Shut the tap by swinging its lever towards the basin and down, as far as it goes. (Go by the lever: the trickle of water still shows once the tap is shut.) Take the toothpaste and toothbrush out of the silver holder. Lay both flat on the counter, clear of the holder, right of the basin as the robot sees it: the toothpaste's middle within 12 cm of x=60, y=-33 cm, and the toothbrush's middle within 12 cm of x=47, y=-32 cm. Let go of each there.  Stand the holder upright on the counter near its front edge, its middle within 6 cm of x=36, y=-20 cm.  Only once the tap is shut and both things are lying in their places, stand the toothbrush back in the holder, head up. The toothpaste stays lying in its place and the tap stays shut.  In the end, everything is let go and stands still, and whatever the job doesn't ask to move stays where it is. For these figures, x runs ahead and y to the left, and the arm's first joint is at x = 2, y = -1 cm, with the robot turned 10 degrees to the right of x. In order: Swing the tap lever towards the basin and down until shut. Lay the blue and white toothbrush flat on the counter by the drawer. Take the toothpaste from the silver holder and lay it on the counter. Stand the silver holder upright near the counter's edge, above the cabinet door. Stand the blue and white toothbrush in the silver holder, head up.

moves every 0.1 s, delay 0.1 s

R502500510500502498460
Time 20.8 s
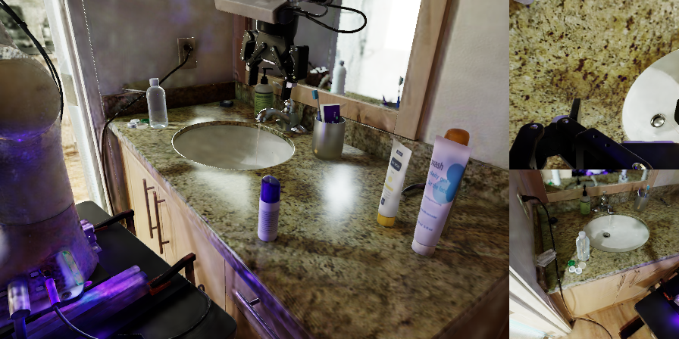C526 R509542422491599510431486571089e413445359

R503500520501503497460
R506501542502507493460
R509502561503510491460
R510503577503513489460
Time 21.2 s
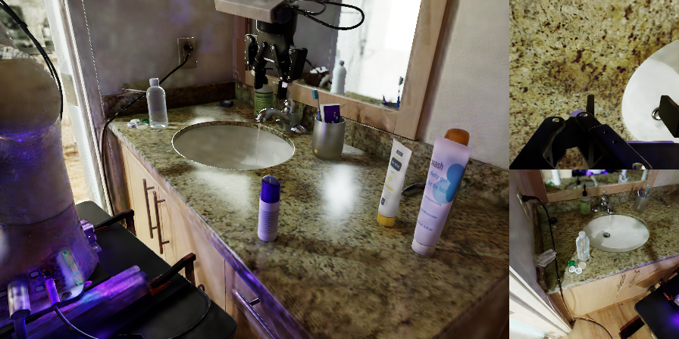C526 R511542430497599512433489573055e414445362

R512503585504514488460
R514502588504515488460
R518501588503516487466
R521501587503516487476
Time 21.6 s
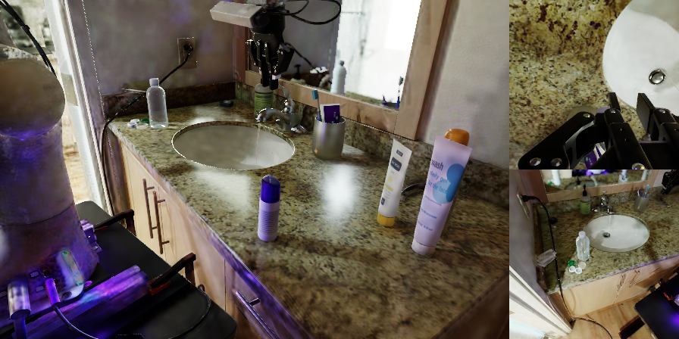C526 R512543456512598516443494582014e419445370

R522501588503516486486
R522502587503515487500
R522502586503515487500
R521501576503513489500
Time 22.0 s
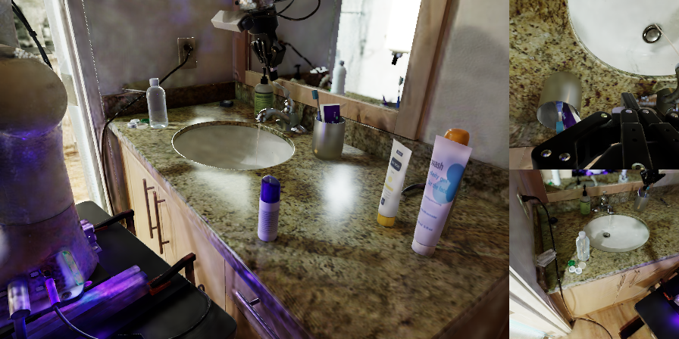C526 R516543480528595516454498589000e426446382

R520500568503512490500
R518499552502509492500
R516498539502508494500
R512498525501505496500
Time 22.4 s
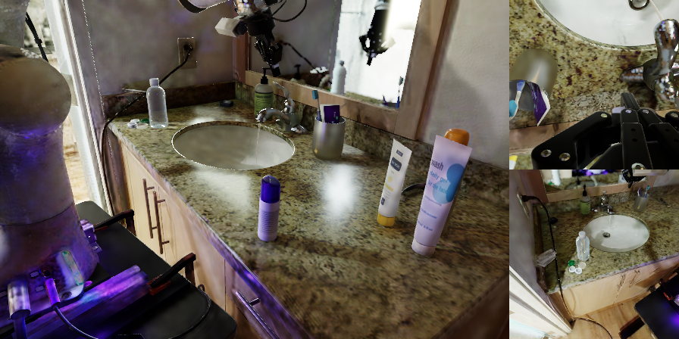C526 R519544497537592515463500593000e432449392

R509497514501503497500
R507496507500502498500
R505495504
R505495503
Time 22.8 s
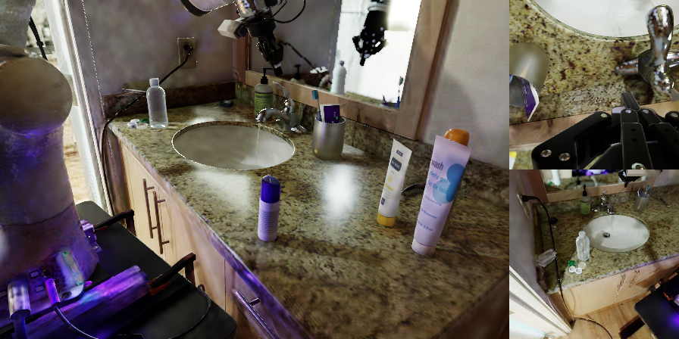C526 R520544500538591515464499593000e434451395

R504496503
R503498502
hold
hold
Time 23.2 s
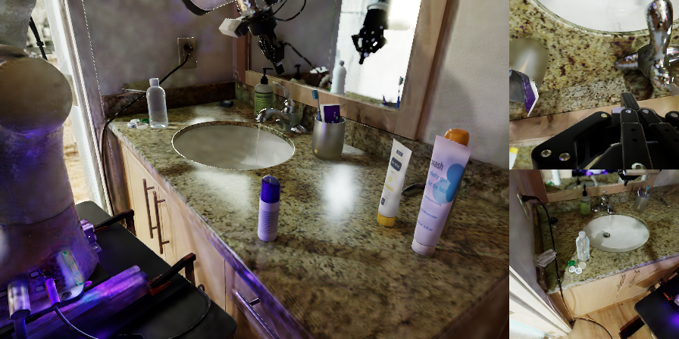C526 R521543500539591515465499594000e434451395

hold
hold
hold
hold
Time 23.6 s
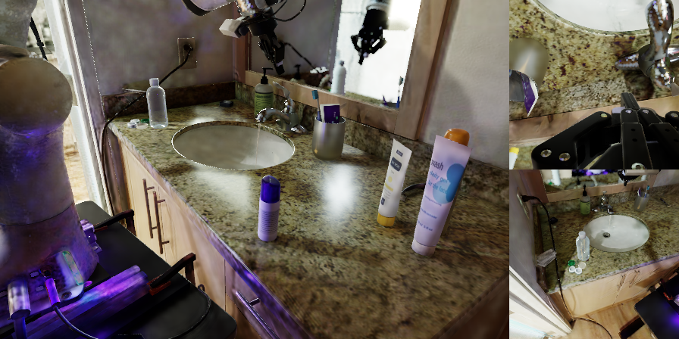C526 R522544501539591515465500594000e434451396

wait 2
R501502509
R502505519
R505510540
R508516558
